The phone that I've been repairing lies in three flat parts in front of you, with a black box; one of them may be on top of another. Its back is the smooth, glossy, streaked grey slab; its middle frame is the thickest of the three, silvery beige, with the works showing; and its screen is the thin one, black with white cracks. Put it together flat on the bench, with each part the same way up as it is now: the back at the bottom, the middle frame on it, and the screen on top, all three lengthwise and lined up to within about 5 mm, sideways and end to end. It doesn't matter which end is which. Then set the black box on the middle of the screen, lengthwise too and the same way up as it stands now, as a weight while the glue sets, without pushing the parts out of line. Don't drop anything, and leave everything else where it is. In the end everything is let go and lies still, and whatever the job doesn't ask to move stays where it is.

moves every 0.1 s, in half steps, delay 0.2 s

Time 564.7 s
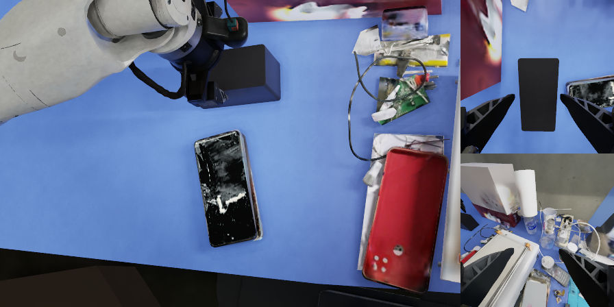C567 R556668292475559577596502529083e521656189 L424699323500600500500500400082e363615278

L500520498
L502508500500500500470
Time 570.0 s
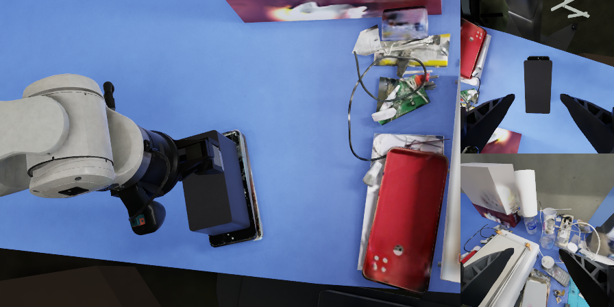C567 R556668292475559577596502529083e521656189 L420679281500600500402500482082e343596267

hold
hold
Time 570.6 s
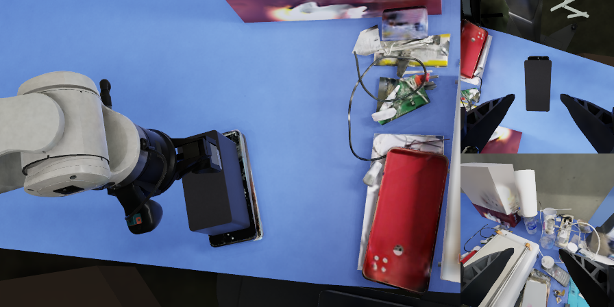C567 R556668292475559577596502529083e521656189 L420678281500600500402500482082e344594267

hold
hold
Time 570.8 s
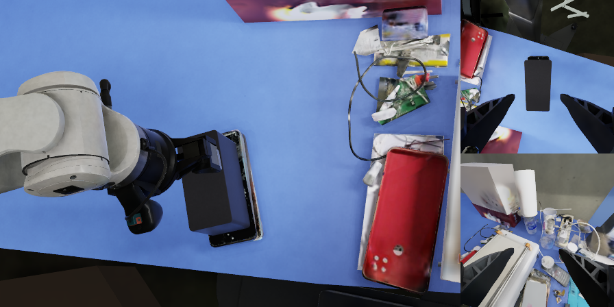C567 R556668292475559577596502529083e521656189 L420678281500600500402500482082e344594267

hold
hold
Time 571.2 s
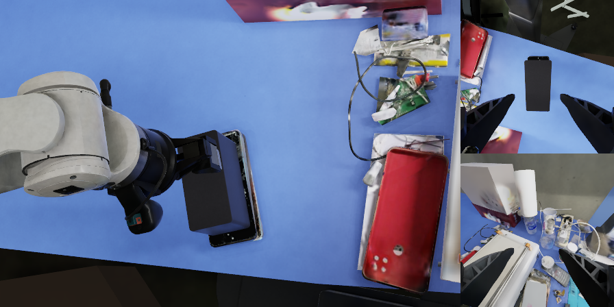C567 R556668292475559577596502529083e521656189 L420678281500600500402500482082e344594267

hold
hold
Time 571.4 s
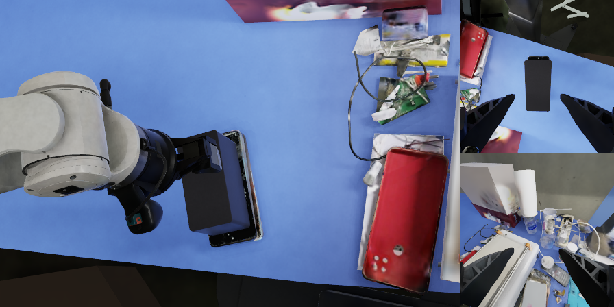C567 R556668292475559577596502529083e521656189 L420678281500600500402500482082e344594267

done
